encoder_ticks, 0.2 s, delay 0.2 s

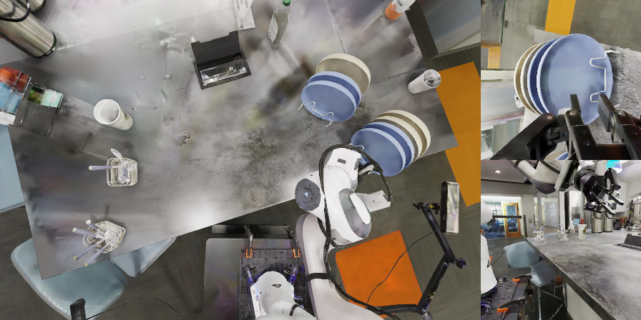R joints -6 -14 -4 -138 -67 129 4, 498 -233 260, 21 -77 -61, -36 52 -78, 27. Camera 450 206 988, 10 -6 -99, 2 -100 6
1979,1889,2003,480,1282,3511,2091,27

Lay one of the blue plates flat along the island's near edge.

1907,1931,1988,453,831,3647,2376,28
